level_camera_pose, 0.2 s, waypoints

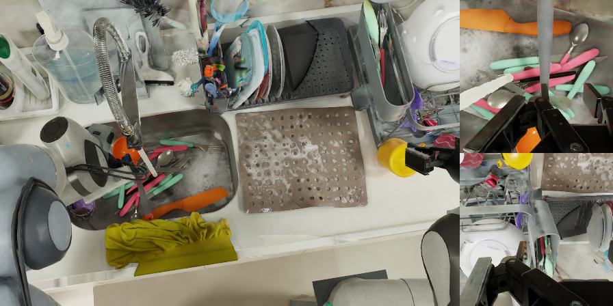R 378 790 273, -8 83 56, -99 -1 -13, 88. L -306 1234 317, 22 97 -9, -88 15 -46, 44. Camera 1203, 0 95 31, 100 0 0
R595697318492583556401499487088 L424809329522597491412515454044

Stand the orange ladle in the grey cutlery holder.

R595698318 L428815332529595491414521453044
